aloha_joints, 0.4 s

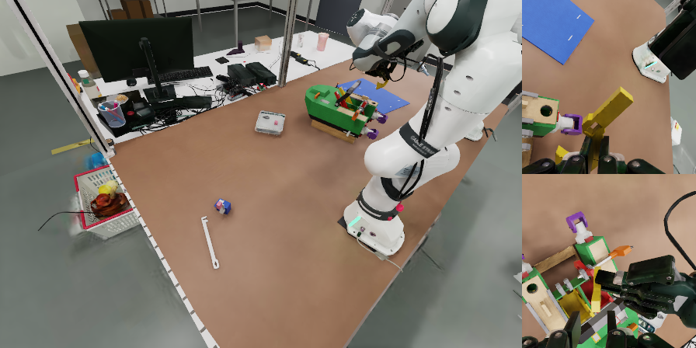R joints 24 -15 27 -123 27 134 -130, 322 -21 414, 10 49 -87, 17 85 50, 28. L joints -35 -4 -6 -126 -59 121 59, 322 41 328, -32 -70 -64, -80 -16 57, 10. Camera -50 1170 752, 47 -48 -74, -66 -75 7
[-0.609, -0.076, -0.109, -2.206, -1.036, 2.107, 1.036, 0.12, 0.421, -0.269, 0.472, -2.151, 0.466, 2.346, -2.272, 0.32]

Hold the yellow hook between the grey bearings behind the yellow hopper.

[-0.611, -0.076, -0.108, -2.206, -1.031, 2.107, 1.032, 0.00, 0.416, -0.202, 0.511, -2.164, 0.431, 2.433, -2.241, 0.32]
